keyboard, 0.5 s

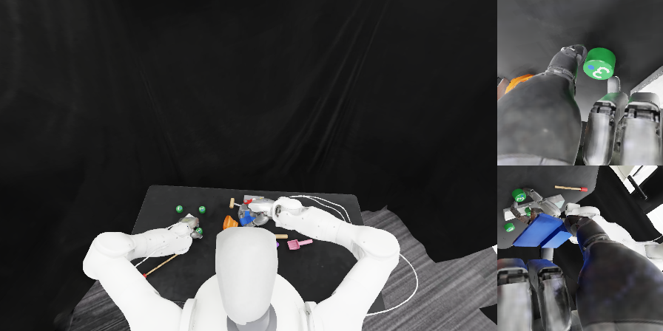R -19 980 503, -65 70 -29, 41 0 -91, 28, tips -34 -76 201, -33 -112 199, -19 -75 100, -1 -79 94, 18 -86 82. L -253 1190 557, 16 98 7, -39 0 92, 44, tips -48 68 200, -47 122 199, -27 76 99, -7 78 93, 13 87 85. Camera 1209, 0 77 64, 100 0 0

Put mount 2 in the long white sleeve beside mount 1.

R> x13 L> a5 r38 w60 i2 q8 l5 z2
